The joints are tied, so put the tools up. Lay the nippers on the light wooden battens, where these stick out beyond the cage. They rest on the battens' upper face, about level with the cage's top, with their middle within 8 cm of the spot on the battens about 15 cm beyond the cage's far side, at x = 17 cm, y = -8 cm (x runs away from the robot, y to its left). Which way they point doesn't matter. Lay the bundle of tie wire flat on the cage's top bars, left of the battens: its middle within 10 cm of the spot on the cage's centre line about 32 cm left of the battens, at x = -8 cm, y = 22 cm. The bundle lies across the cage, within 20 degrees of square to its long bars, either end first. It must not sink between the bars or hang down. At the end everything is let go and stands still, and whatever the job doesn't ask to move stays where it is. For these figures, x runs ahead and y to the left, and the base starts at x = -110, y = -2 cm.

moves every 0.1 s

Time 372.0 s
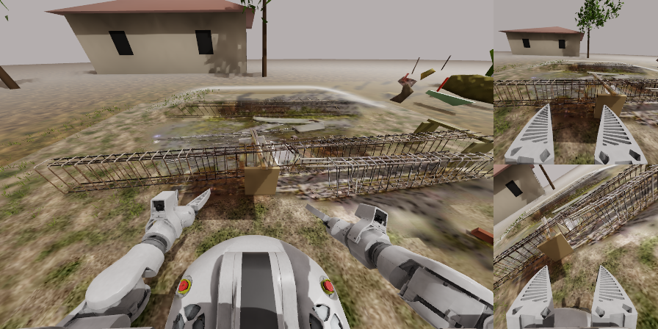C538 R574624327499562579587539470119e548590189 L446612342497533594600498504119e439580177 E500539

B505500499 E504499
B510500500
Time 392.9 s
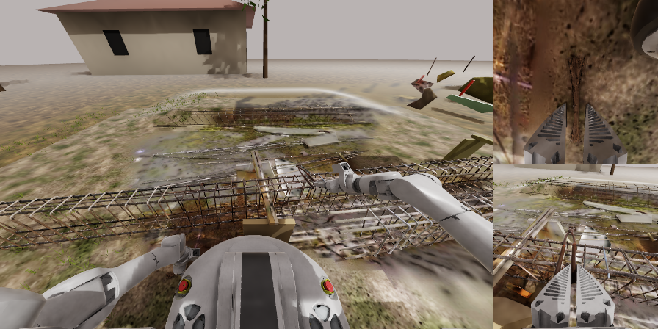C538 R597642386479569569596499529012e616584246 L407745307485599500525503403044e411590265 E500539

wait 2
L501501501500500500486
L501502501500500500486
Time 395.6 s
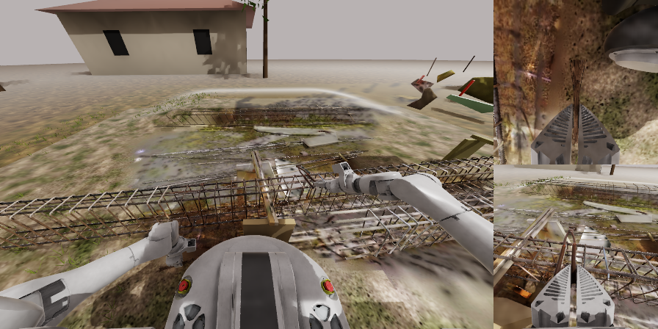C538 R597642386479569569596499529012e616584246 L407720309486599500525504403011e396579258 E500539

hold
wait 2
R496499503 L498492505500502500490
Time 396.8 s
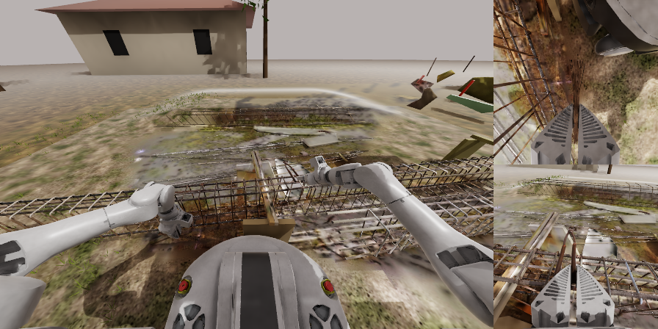C538 R575643400482569570597499526012e602592263 L408679331487599505481503402011e385554265 E500539

R465496526501502500490 L511423521501529500490
R465496526501502500490 L516432515501528500490
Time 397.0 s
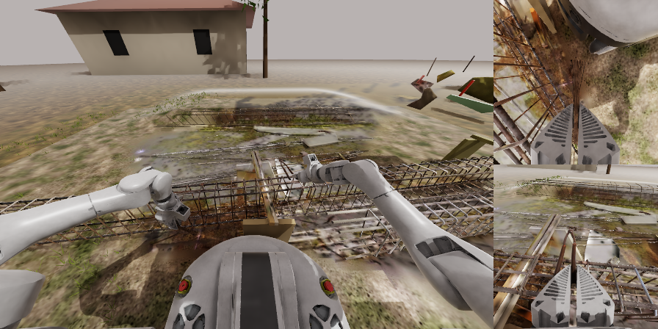C538 R569643405483569570597499524012e596593268 L411665335489599508462503407011e382545265 E500539

R464497526500502500490 L516441512500525500490
R464497526 L516450519501523500490
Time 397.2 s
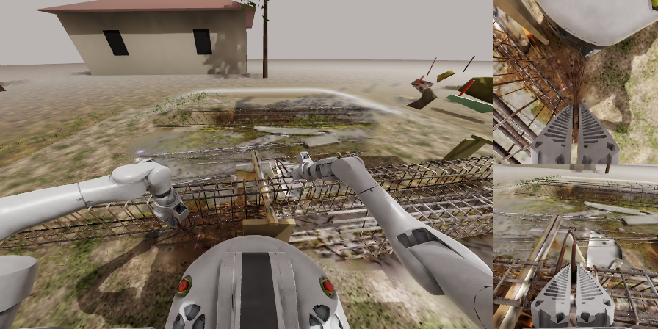C538 R562644410484570570597499523012e590593273 L414657334490599507447500415011e382537267 E500539

R464496526501502501490 L514450534504521500490
R465497525501503501490 L521459542504524499490
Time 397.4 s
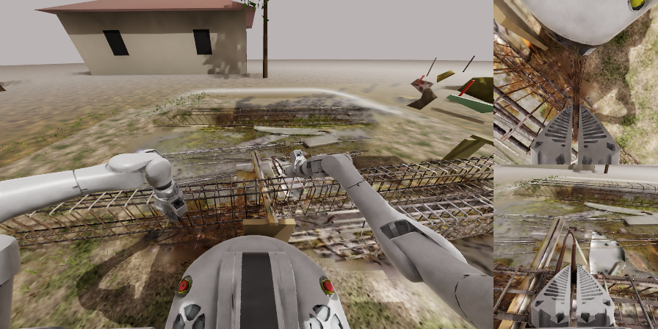C538 R555644414485569570598499521012e584593278 L417650339491599509435501424011e382532270 E500539

R464499525e472494523 L527460553504528499490
R467499523500501500490e476491522 L532476559502531499490
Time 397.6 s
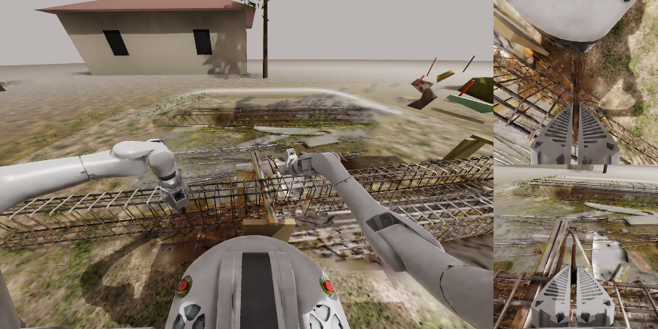C538 R549645419486570570598499520012e579592282 L422645349494599511421502438011e384530276 E500539

R471498522 L536484568503532499490
R471499521 L535496561502531499490
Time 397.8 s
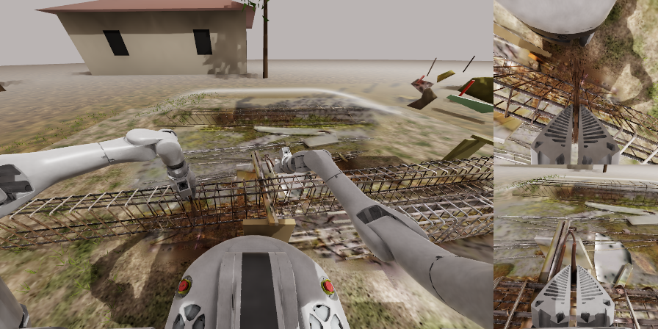C538 R543645422486570570598500520012e575590286 L429643362496599514410503457011e389530286 E500539

R473502520 L534501554500530499490
R474503520 L527504548500523499490e539493546
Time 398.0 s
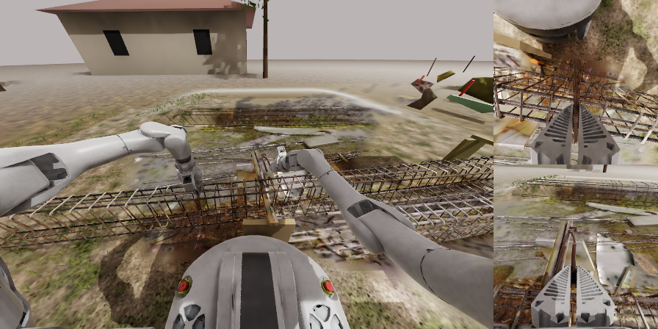C538 R538646426486570570598500520012e570589289 L434644372499599513403503474011e396531295 E500539

R473504519 L524506543500516499490e541490541
R475503517 L517501544502510500490
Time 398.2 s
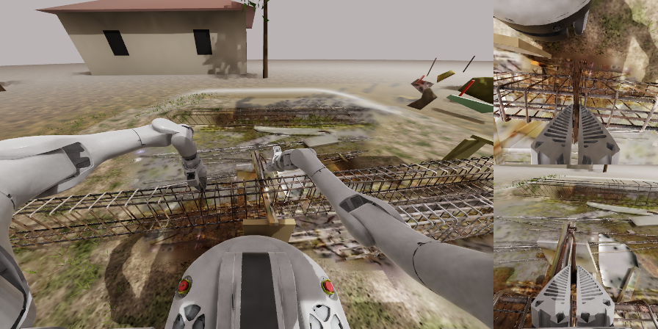C538 R534648429486570570598500520012e566587291 L438646381501599514402503483011e404530302 E500539

R478503515 L515505538501506500490
R484502511 L511506523500504500490
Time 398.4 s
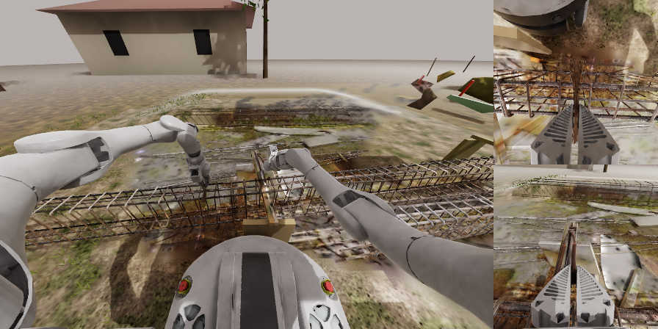C538 R530649432486570570598500520012e563585293 L440647387501599515401503486011e410530307 E500539

R489500507 L508503513500503500490
R495499504 L505501506
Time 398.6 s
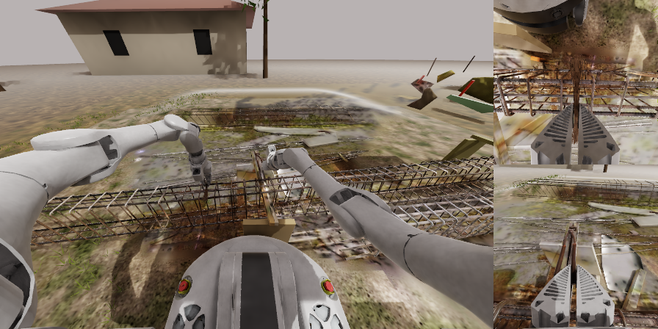C538 R528649433486570570598500520012e561584294 L441648389501599515401503487011e413530309 E500539

R497499502 L503500502
R499499501 L502499500
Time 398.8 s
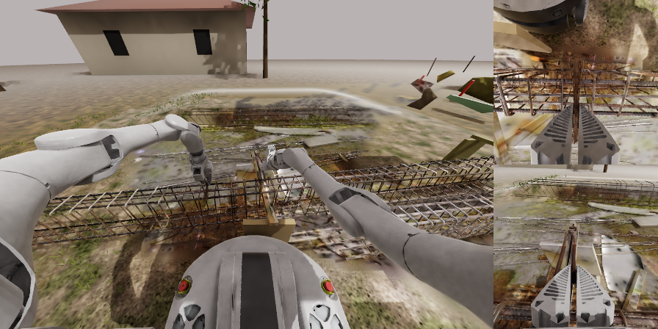C538 R528649433486570570598500520012e561584294 L441648390501599515401503487011e414530309 E500539

R499499501
hold
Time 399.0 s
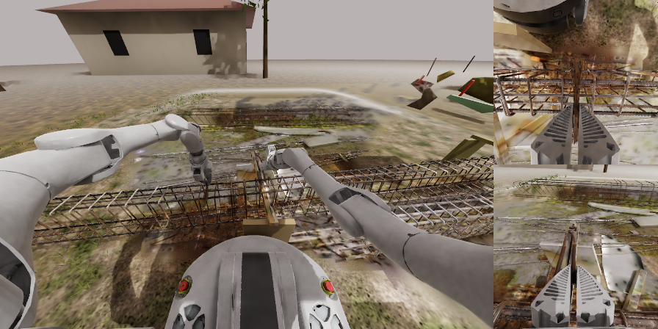C538 R528649433486570570598500520012e561584294 L441648390501599515401503488011e414530309 E500539

hold
R499498500
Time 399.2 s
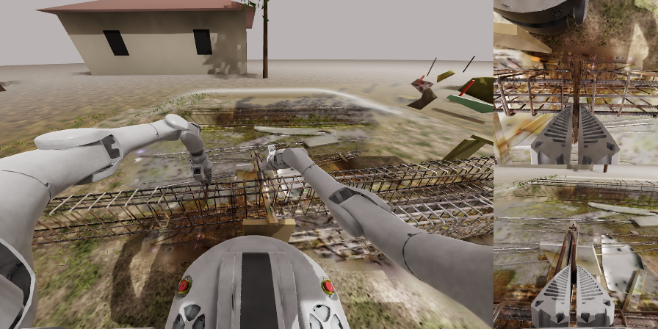C538 R528649433486570570598500520012e561584294 L441648390501599515401503488011e414530309 E500539

hold
hold
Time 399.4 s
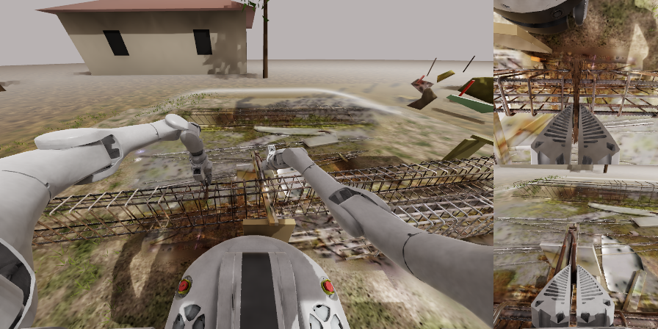C538 R528649433486569571598500520012e561584294 L441648390501599514401503488011e414530309 E500539

hold
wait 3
R499505501 L499506500
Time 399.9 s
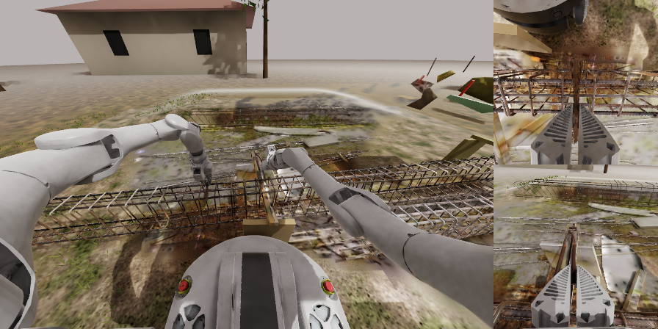C538 R528649433486569571598499520012e561584294 L441648390501599515401503488011e414530309 E500539

R499510503 L498512500
R498511503 L497516498
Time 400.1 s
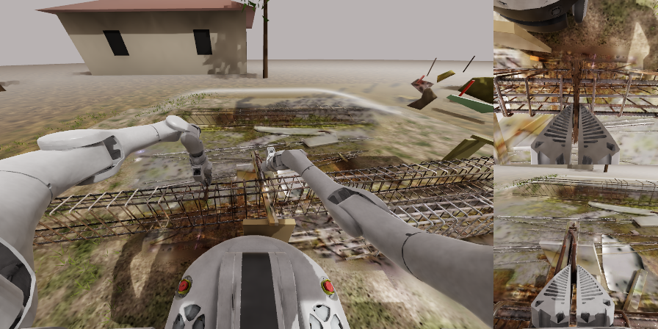C538 R528652433486570570598499520012e560584295 L441650390501599515401503488011e415531310 E500539

R499508504 L498517497
R499507503 L499515498
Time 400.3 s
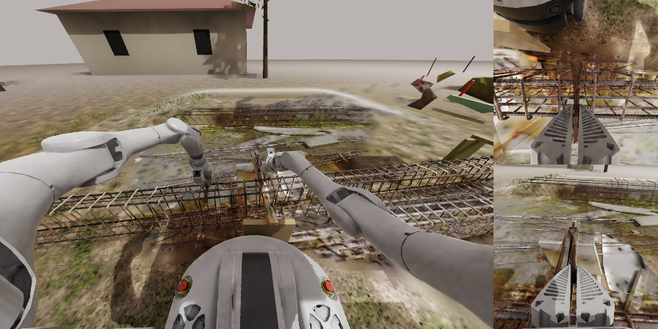C538 R528654434486570570598499520012e559583295 L440653390501599515401503488011e415532310 E500539

R499506503 L500513499
R499503502 L500509499
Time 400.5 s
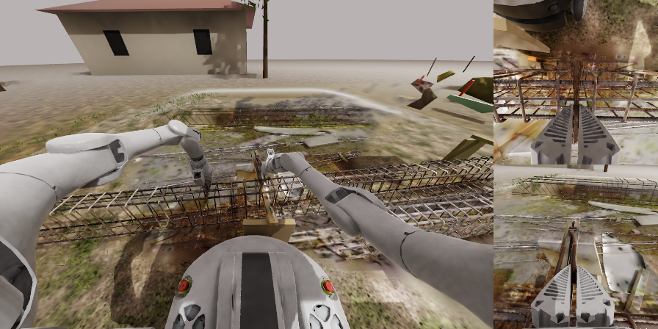C538 R528655434486570570598499520012e559583295 L440655390501599515401503489011e416533310 E500539

R499501502 L500506499
L500504500
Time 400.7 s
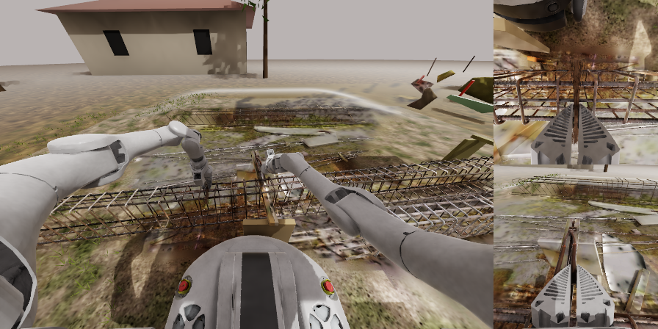C538 R528656434486570570598499520012e559583295 L440656390501599514401503489011e416533310 E500539

L500502500
R500498501
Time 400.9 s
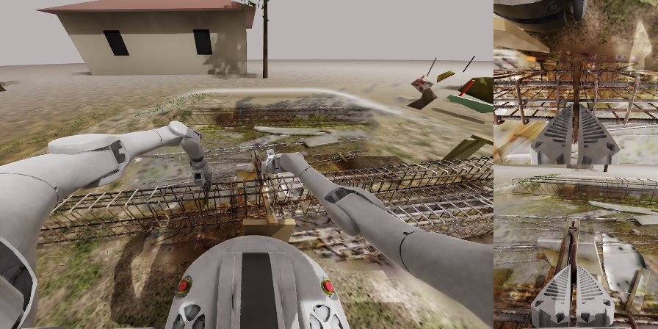C538 R527656434486570570598500520012e559583295 L440656390501599514401503489011e416533310 E500539

R500498501
hold
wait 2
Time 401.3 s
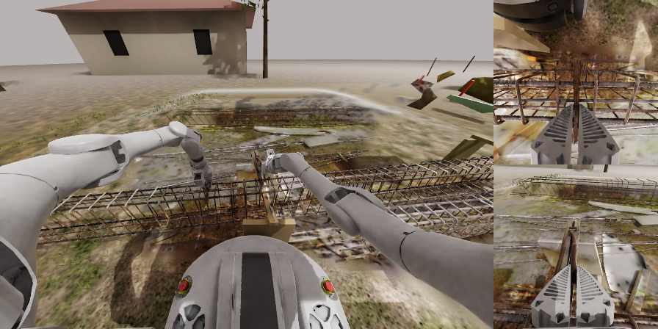C538 R527656434486570570598499520012e559583295 L440656390501599515401503488011e416533310 E500539

R500499501501500500515 L500501500500500500529
R500499501501500500515 L500500500500500500529
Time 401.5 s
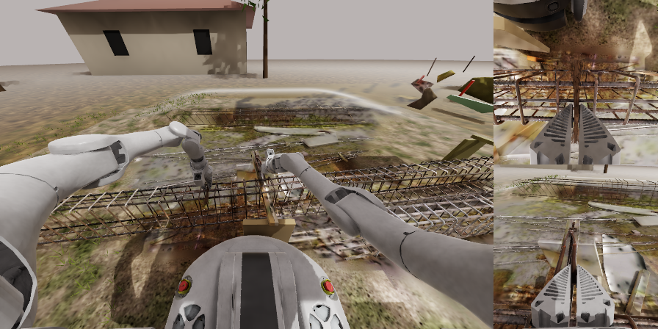C538 R527655435486569571598500520017e559583295 L440656390501599514401503488025e416533310 E500539

R500501499500500500514 L500500500500500500524
R501503498
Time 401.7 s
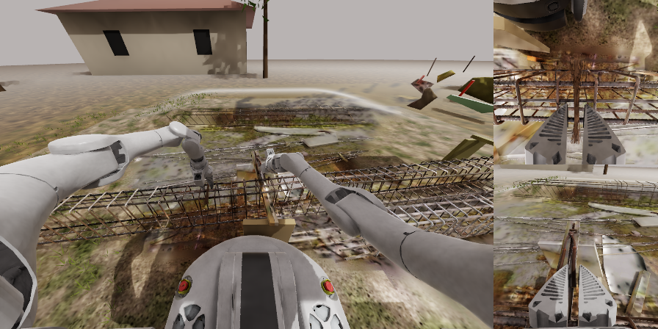C538 R527655435486569571598500520025e559583295 L440656390501599514401503488038e416533310 E500539

R501503498
R501503498
R501503498
R501498496 L500495500
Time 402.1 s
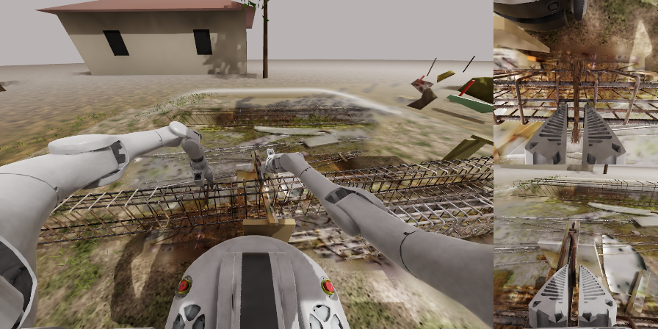C538 R527655435486569571598499520025e559583295 L440656390501599514401503488038e416533310 E500539

R501491495 L500490500
R502479491 L501478498
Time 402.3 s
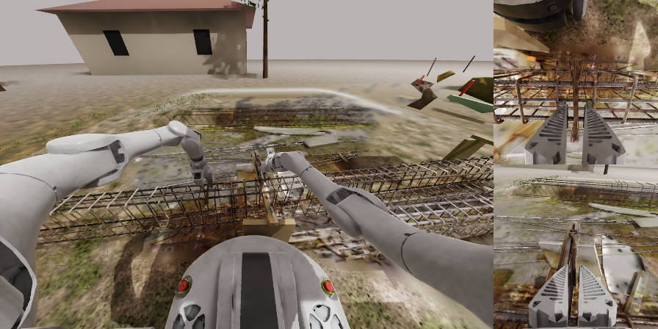C538 R527652434486569571598499520025e560584294 L440654389501599514401502488038e415532310 E500539

R503472486 L502469497
R505470477 L501464493500500499516
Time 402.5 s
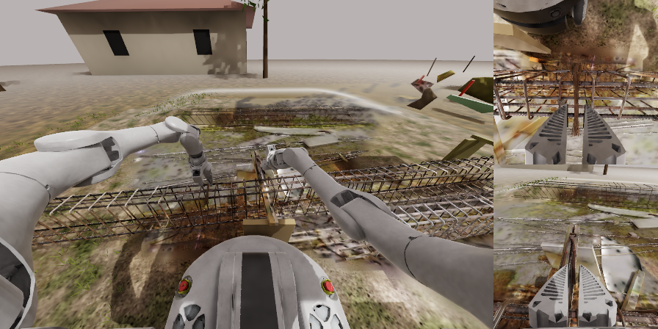C538 R528645431486569571598499520025e562586292 L440649388501599514401503488042e413530308 E500539

R506472469 L500462490500500499516
R505481472 L499469491501500500514
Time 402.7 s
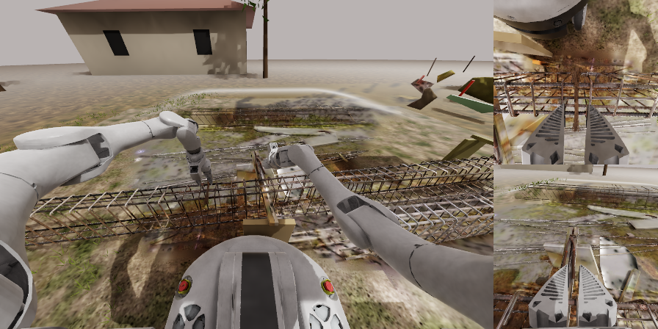C538 R529639426486569571598499520025e565588289 L440642386501599513401503488054e409528306 E500539

R503489479 L499476495501500500507
R502496489 L500487498e496488497
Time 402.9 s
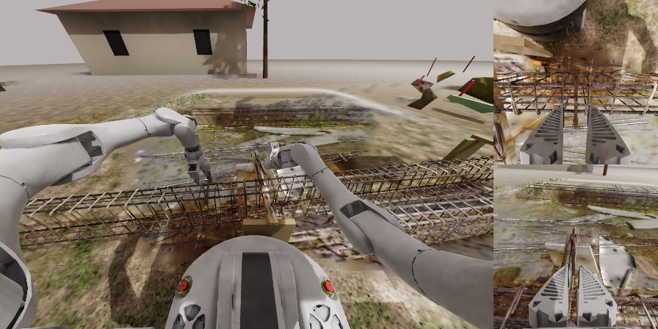C538 R530637423486569571598499520025e566590288 L440639384501599513401502488058e408526305 E500539

R501500495 L500493501e500491499
R501501498 L502494503
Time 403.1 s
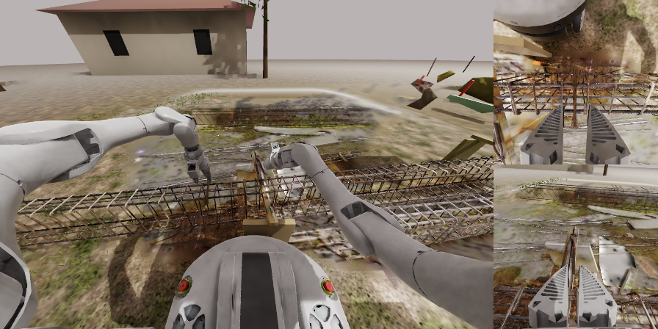C538 R530637422486569571598499520025e566590287 L439639384501599514401502488059e408524305 E500539

L503496502
L503497501
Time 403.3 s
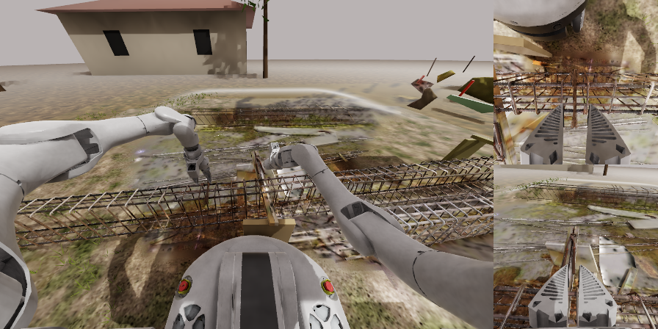C538 R530637422486569571598499520025e566590287 L439638384501599514401502488059e408524305 E500539

L503497501
L503497501
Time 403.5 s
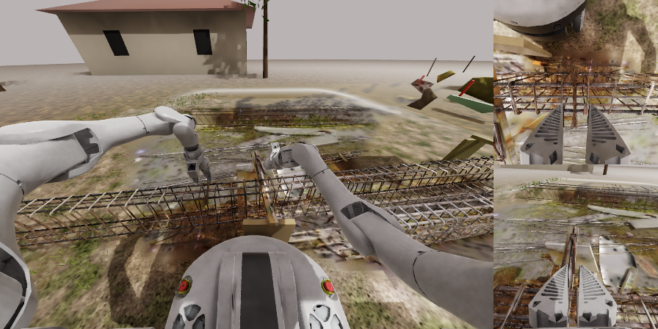C538 R530637422486569571598499520025e566590287 L439638384501599514401502488059e407524305 E500539

L503497501
L503497502
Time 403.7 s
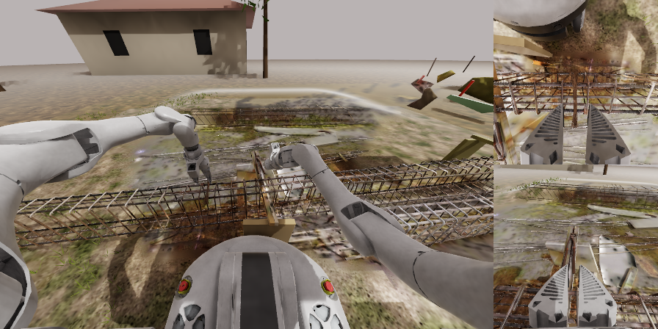C538 R530637422486569571598499520025e566590287 L440638384501599514401503488059e407524305 E500539

L503498501
L502498501
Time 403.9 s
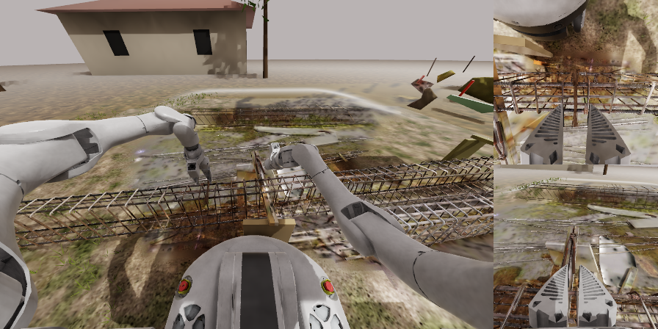C538 R530637422486569571598499520025e566590287 L440638385501599514401503488059e407524305 E500539

L501499501
hold
